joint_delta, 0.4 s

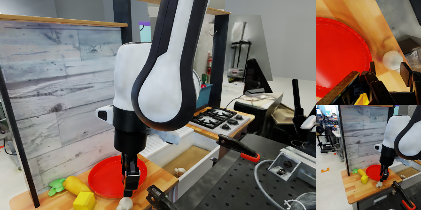R joints -7 44 11 -131 -29 176 -31, 485 110 67, 5 11 -99, -88 48 1, 43. Camera 167 304 416, 68 -65 -34, -69 -73 0

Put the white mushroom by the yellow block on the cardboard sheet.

R512478501477490505497499
